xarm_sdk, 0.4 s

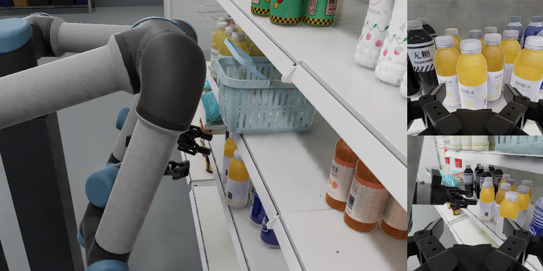R 404 81 -71, 52 80 -29, 83 -56 -4, 85. L 541 316 -165, 94 -18 -30, -20 -98 -2, 85. Camera 358 -879 506, 12 88 -47, 99 -14 0
right.set_servo_cartesian([404.2, 81.2, -71.2, -172.6, -73.0, 49.1])
right.set_gripper_position(849)
left.set_servo_cartesian([541.0, 315.9, -164.9, -176.1, -72.5, -15.2])
left.set_gripper_position(849)

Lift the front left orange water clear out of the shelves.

right.set_servo_cartesian([403.8, 84.4, -77.1, -176.4, -74.5, 55.0])
left.set_servo_cartesian([542.9, 315.8, -171.7, -177.4, -74.0, -13.3])
